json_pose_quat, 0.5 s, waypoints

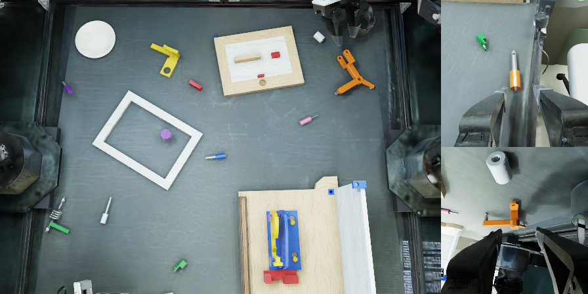R 307 -285 59, -61 -21 -76, 53 -83 -19, 38. L -293 186 28, 17 -85 -50, -98 -20 0, 30. Camera -122 3 857, 20 0 -98, 1 -100 0
{"right": {"position": [0.307, -0.285, 0.059], "rotation": [0.006, 0.893, 0.292, -0.343], "gripper": 0.038}, "left": {"position": [-0.293, 0.186, 0.028], "rotation": [0.317, 0.671, -0.548, 0.385], "gripper": 0.030}}

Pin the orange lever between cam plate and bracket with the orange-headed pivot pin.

{"right": {"position": [0.295, -0.288, 0.050], "rotation": [0.007, 0.892, 0.294, -0.344], "gripper": 0.039}, "left": {"position": [-0.285, 0.172, 0.018], "rotation": [0.313, 0.670, -0.552, 0.386]}}
